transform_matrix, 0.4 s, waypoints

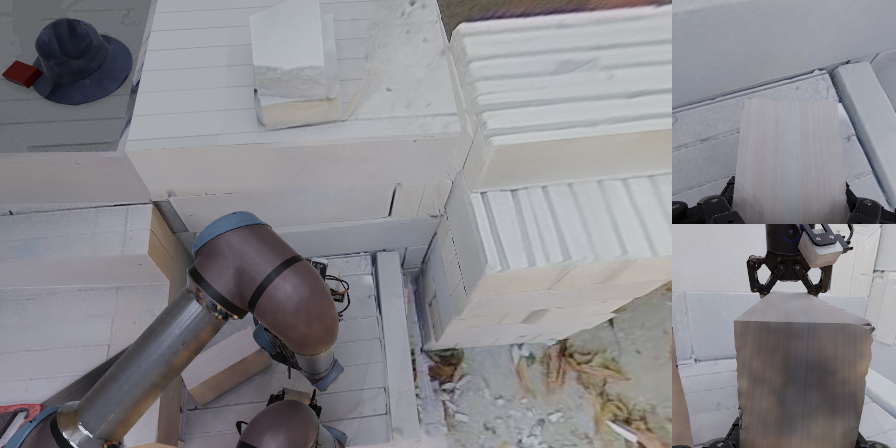R 287 66 144, 89 -27 -36, -27 -96 4, 74. L 542 1 191, 34 -14 -93, -27 -96 5, 73. Camera 69 1 1480, 47 -3 -88, -4 -100 2
right matrix: 0.359 -0.270 0.893 0.287 -0.058 -0.962 -0.268 0.066 0.932 0.044 -0.361 0.144; gripper: 0.074
left matrix: 0.903 -0.266 0.337 0.542 -0.230 -0.963 -0.144 0.001 0.362 0.053 -0.931 0.191; gripper: 0.073

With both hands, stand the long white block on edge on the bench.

right matrix: 0.353 -0.276 0.894 0.287 -0.058 -0.960 -0.274 0.064 0.934 0.045 -0.355 0.139; gripper: 0.033
left matrix: 0.902 -0.264 0.341 0.542 -0.226 -0.963 -0.148 -0.001 0.367 0.057 -0.928 0.189; gripper: 0.034
